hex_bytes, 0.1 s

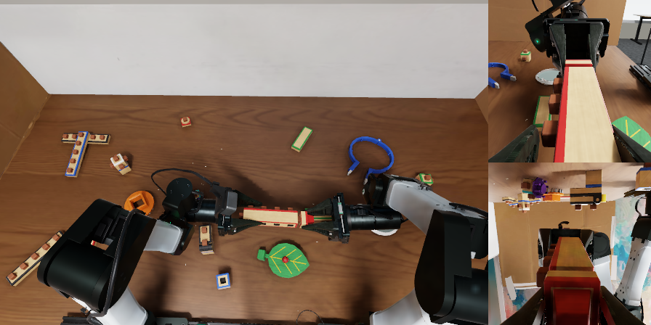R 135 616 191, -97 24 4, -5 -4 -100, 31. L 19 615 205, 100 5 -5, -5 -4 -100, 43. Camera 754, -2 87 49, 100 2 0

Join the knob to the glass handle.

7E78088227FC7DD815FFF80F80781B7E4809812FFF
